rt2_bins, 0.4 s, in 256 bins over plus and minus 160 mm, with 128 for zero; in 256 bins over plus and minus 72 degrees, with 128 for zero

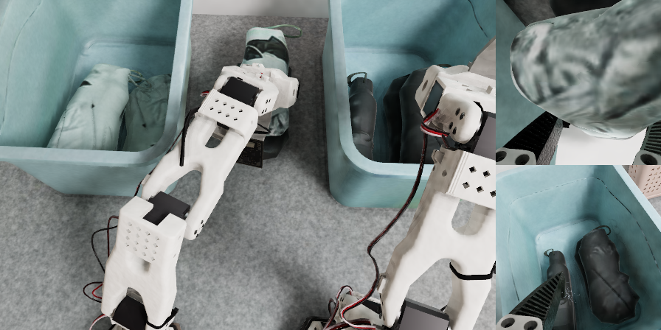R 230 -206 228, 71 -24 -66, -36 -93 -6, 84. L 320 -38 100, 59 -30 -74, 29 94 -16, 58. Camera 1 -2 563, 40 -1 -92, 0 -100 1

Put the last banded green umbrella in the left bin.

0 128 128 128 128 128 128 61 127 129 128 127 127 128 164
